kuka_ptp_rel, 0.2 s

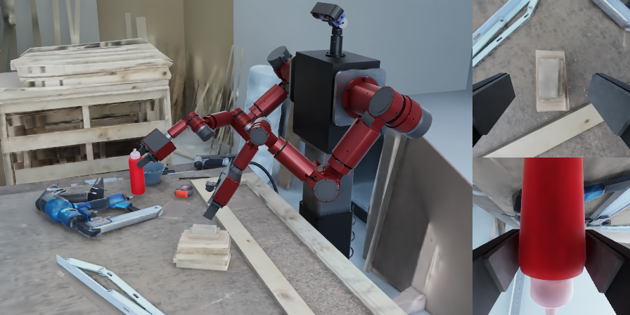R joints 142 -89 44 54 0 -45 36, 681 -298 163, 84 10 -53, -17 98 -9, 55. L joints -120 -102 115 -98 -2 99 -4, 555 267 193, 46 -22 -86, -42 -91 1, 78. Camera 990 1675 893, -32 -88 -34, -94 34 0

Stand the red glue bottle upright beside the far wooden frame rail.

R: PTP_REL {A1 -6.99, A2 -1.49, A3 -2.40, A4 11.03, A5 -4.50, A6 -5.18, A7 1.14}
R: GRIP(47.8)
L: GRIP(77.5)
